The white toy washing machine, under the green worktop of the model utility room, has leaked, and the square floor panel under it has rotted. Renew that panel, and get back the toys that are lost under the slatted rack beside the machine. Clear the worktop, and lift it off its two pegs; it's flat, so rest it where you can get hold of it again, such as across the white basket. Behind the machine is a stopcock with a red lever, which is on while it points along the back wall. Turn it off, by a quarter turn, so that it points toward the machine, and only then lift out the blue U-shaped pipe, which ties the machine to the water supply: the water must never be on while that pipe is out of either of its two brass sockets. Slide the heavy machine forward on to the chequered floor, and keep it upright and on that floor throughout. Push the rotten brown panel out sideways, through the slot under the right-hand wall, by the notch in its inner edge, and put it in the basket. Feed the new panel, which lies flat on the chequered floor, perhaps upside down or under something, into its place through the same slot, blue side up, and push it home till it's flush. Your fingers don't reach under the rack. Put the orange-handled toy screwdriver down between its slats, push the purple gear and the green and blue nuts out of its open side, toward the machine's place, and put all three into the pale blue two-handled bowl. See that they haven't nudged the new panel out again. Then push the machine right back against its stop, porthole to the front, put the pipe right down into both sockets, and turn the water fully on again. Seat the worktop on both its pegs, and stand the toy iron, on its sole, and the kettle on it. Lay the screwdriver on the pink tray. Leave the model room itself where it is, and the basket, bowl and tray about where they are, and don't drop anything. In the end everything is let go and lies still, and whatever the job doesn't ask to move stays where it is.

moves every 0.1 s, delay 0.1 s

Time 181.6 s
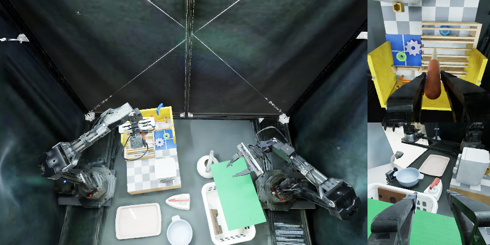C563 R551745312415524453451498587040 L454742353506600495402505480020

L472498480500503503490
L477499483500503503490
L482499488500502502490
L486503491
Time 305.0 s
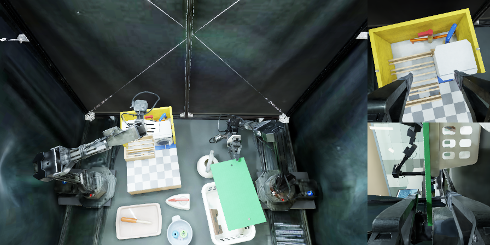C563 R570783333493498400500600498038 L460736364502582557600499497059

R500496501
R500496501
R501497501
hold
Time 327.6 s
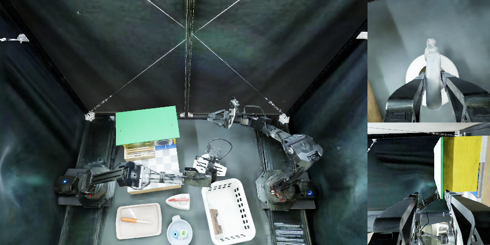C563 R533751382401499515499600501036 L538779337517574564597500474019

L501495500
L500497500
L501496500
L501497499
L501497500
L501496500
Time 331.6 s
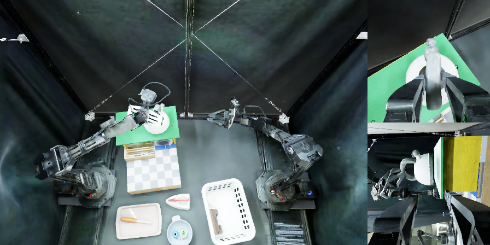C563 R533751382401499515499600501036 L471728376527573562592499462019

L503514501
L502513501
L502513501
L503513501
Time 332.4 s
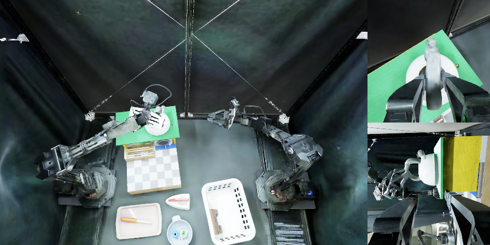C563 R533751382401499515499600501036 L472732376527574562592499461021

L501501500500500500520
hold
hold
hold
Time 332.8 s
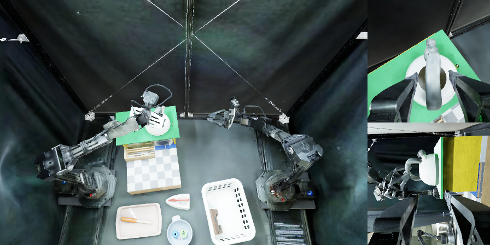C563 R533751382401499515499600501036 L472732376527574562592499461043

hold
L500488500
L500478501
L501467500
L501463500
L500474500
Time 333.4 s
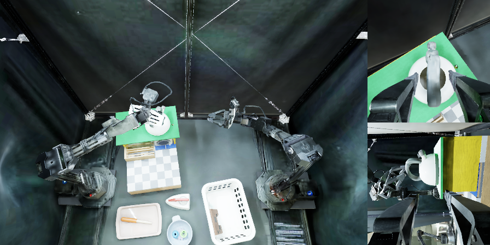C563 R533751382401499515499600501036 L471726376525575561592500462043

L501486500
L501493500
L501494500
L501494499
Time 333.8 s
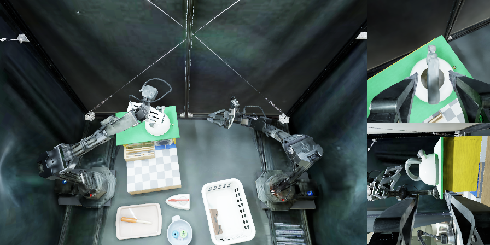C563 R533751382401499515499600501036 L471723376525575561593500462043

L501494500
L501495500
L500497500
hold
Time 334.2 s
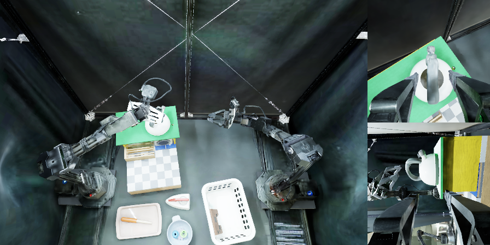C563 R533751382401499515499600501036 L472722376526574562592499462043

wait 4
L501487497499505502500
L502475493498509504500
L507485481497511504500
L510501470496511504500
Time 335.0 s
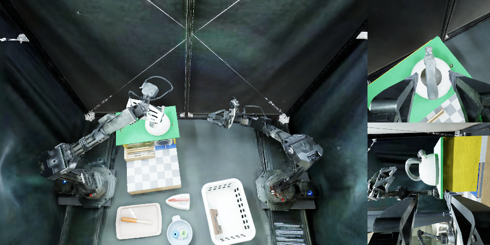C563 R533751382401499515499600501036 L472716375528576559589502455043

L513512462496511505500
L513515459496511505500
L511519460497511505500
L510521460497511505500
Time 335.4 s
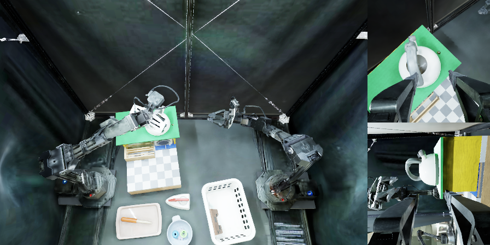C563 R533751382401499515499600501036 L477719363532579552583504444043

L506516472498508503500
L507515471498508503500
L507517469497508503500
L509519461497509504500
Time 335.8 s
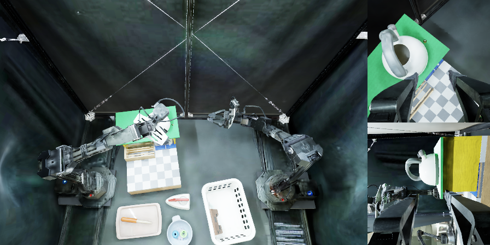C563 R533751382401499515499600501036 L480724353533582547576506435043

L507515470497507503500
L507515471498507503500
L507519469497508504500
L509522462497509505500
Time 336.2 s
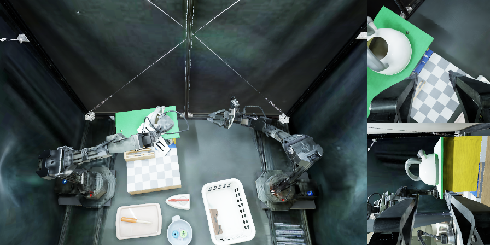C563 R533751382401499515499600501036 L483728342535584541569507428043

L508519471497507503500
L508519472497507504496
L508522470497507505500
L510525463497509506500
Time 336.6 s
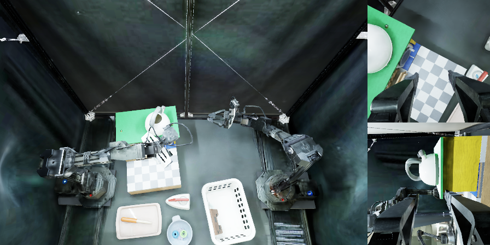C563 R533751382401499515499600501036 L486732332536586535561507421041

L507519470498507504500
L507520471498507504500
L508522469497507505500
L510524462497509505500
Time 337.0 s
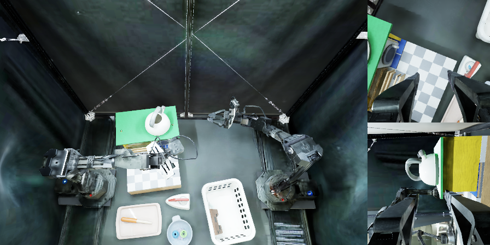C563 R533751382401499515499600501036 L489738321536588530553508415040

L507518471497507504500
L506520472497507504500
L507521470497508504500
L509524464497510505500
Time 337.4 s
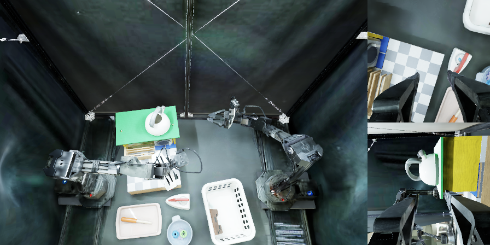C563 R533751382401499515499600501036 L493743311534591524545507411040

L506520472498508504500
L505522474498508504500
L506526474497509504500
L507533470497512505500
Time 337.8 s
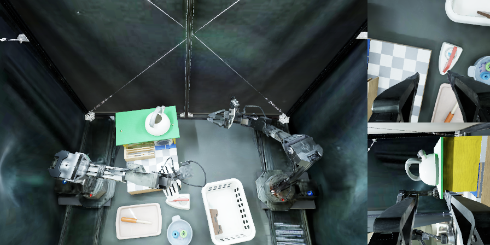C563 R533751382401499515499600501036 L496750302533593518535506407040

L503526478498509505500
L500529482498508505500
L500535484497509505500
L501542483496511505500
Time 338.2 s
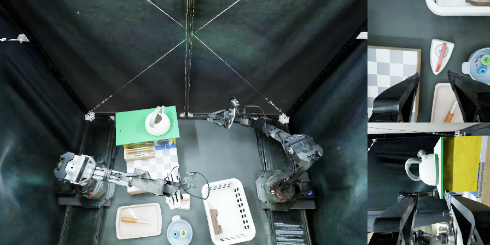C563 R533751382401499515499600501036 L498758295530594512523505403040

L499531487497508504500
L497532491497507504500
L496535494498507504500
L497536495498507505500
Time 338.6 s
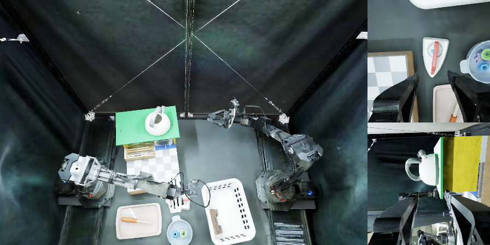C563 R533751382401499515499600501036 L499769291528596506512503401040

L496532497498506504500
L496522499498504503500
L496519501498502503500
L495518501498502503500
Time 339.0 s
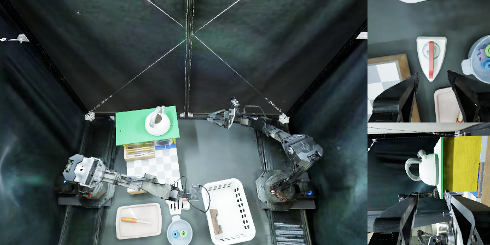C563 R533751382401499515499600501036 L499778289525597503504502400040

L495517501499502502500
L496514501499502502500
L496514501
L495513501499501502500
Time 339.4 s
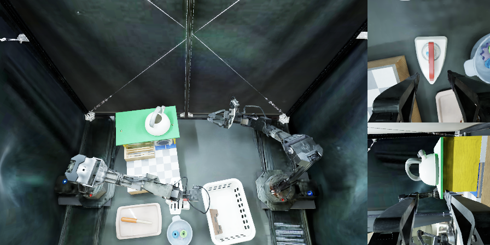C563 R533751382401499515499600501036 L499782289524597501500501400040

L495512501499501502500
L495512501
L495510501
L495507501
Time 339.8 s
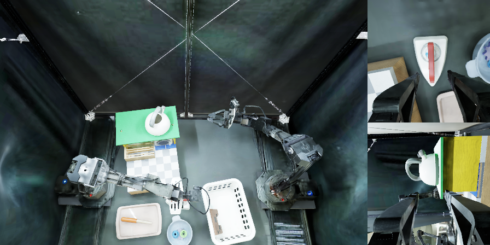C563 R533751382401499515499600501036 L499785289523597500498501400040

L495505501
L495504501
L495504500
L497502501
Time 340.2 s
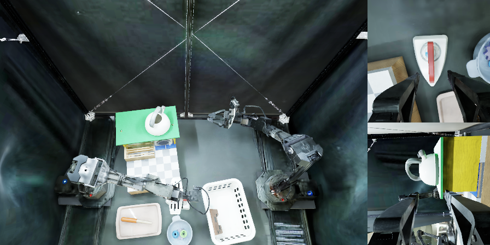C563 R533751382401499515499600501036 L499786289522597500499500400040

L498501502
hold
hold
hold
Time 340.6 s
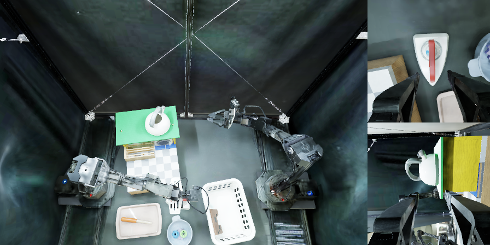C563 R533751382401499515499600501036 L498787290521598500499500400040

hold
hold
L501498499
hold
L501498499
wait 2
L501511500
L502523500
L501531501
L499535501
L499526501
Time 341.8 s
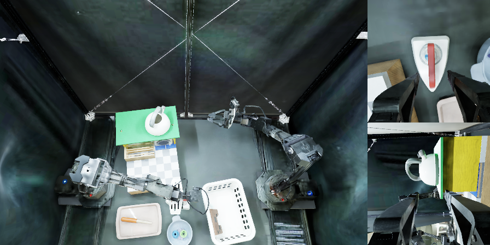C563 R533751382401499515499600501036 L499792289523597499499500400040

L499516502
L499509502
L498507502
L498507501
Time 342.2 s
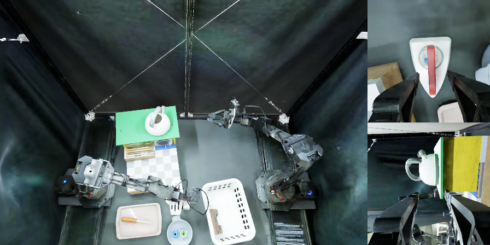C563 R533751382401499515499600501036 L499796289523597499499500400040

L498506501
L498506502
L499503501
hold
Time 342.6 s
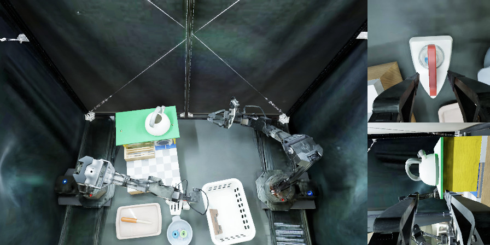C563 R533751382401499515499600501036 L499798289522598500499500400040

L499501500499499501460
L500499500499499500460
L500500500500500500475
L500499499500500500489
